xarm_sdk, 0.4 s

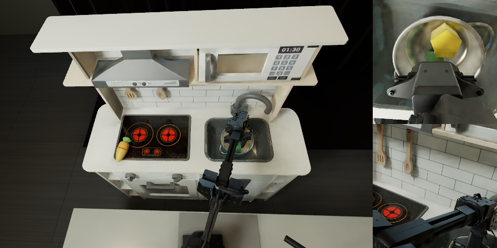R 342 -142 42, -16 -2 -99, 8 -100 0, 26. Camera 0 -1 797, 50 5 -86, -1 -100 -7
arm.set_servo_cartesian([342.1, -142.4, 42.4, 179.8, 9.3, 4.7])
arm.set_gripper_position(436)

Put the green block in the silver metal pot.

arm.set_servo_cartesian([342.4, -142.6, 41.9, 179.8, 9.2, 4.6])
arm.set_gripper_position(693)
